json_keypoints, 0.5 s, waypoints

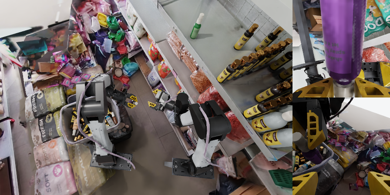R 346 28 -238, 38 90 -19, 91 -34 22, 58. L 311 127 -257, -13 -86 -50, 93 -29 24, 20. Camera 17 46 524, 39 2 -92, 9 -100 2
{"right": {"points": [300.1, -80.5, -215.5, 310.5, 41.4, -246.5, 381.8, 14.6, -229.6]}, "left": {"points": [326.6, 229.7, -197.6, 328.9, 121.2, -252.6, 292.1, 132.5, -262.2]}}

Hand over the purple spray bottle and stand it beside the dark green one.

{"right": {"points": [304.3, -83.4, -231.3, 291.1, 39.4, -257.1, 365.3, 27.0, -236.1]}, "left": {"points": [321.2, 209.1, -177.3, 325.5, 95.1, -215.7, 306.6, 98.1, -221.6]}}
